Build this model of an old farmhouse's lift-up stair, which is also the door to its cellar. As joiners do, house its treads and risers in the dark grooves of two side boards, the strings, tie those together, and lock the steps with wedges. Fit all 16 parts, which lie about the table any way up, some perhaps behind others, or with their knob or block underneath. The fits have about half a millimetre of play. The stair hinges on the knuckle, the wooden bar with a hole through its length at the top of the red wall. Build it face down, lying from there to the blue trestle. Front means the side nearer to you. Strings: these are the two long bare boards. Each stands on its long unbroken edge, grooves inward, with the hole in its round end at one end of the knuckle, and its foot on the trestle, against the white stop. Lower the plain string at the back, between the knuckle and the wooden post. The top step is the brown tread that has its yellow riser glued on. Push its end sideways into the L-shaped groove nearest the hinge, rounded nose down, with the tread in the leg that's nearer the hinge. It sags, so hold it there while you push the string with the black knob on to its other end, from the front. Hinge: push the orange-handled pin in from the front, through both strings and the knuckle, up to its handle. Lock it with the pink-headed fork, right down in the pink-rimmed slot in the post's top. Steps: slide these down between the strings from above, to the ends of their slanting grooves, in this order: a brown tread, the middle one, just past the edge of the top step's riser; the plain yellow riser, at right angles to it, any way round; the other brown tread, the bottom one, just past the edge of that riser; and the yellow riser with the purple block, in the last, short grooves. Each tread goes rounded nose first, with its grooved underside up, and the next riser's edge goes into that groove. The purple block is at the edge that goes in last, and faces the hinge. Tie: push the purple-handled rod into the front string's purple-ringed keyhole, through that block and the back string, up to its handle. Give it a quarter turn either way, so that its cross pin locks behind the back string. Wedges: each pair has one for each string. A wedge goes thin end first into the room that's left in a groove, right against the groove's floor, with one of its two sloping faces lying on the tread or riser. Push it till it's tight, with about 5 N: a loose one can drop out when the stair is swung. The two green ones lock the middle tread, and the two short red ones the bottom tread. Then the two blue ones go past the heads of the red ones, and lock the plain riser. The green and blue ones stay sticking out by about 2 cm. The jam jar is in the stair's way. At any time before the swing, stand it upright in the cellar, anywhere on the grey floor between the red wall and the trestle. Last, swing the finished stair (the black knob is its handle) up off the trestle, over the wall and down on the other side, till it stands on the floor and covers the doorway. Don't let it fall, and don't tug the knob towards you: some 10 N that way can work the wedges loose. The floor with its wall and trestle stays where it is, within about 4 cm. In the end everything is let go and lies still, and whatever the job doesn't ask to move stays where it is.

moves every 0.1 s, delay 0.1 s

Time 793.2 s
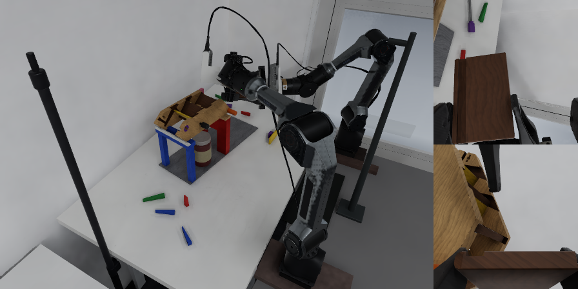C539 R519632479400501492495412548063 L517618474505549587506413549085

R500497500
R500497500
R500497501
R500498501
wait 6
R502489496501498504490 L500495492
R503480493501496508490 L499491485
R504474491501495511490 L500491485
R504474490501495511490 L502493488
R504479493500496509490 L504497493
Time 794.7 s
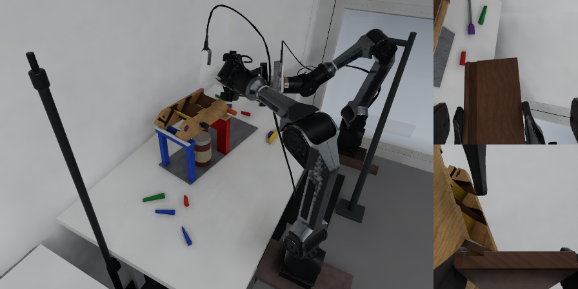C539 R520626477401493488501411546063 L516616471504549587506413548085

R502487496500497505490 L505502500
R501494499 L504504504
L503505506
R500500503 L503506508
